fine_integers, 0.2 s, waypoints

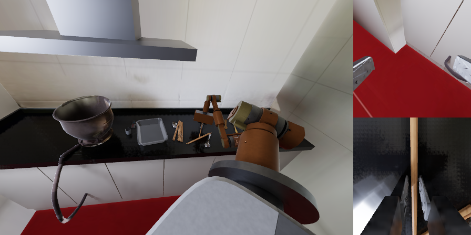R 453 -796 12, -1 -1 -100, -91 -42 1, 11. L 668 448 -88, 76 -2 -65, 1 -100 3, 84. Base. Head -47 38. Camera 101 -41 681, 52 -61 -59, -72 -69 7
45280,-79564,1200,26388,-16894,-39,1054,66760,44783,-8832,28294,326,13022,8382,0,0,0,-8157,6596

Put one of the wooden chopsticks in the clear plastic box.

45258,-79584,1200,26459,-16868,-36,0,66749,44773,-8855,28294,330,13016,8382,0,0,2,-8151,6599
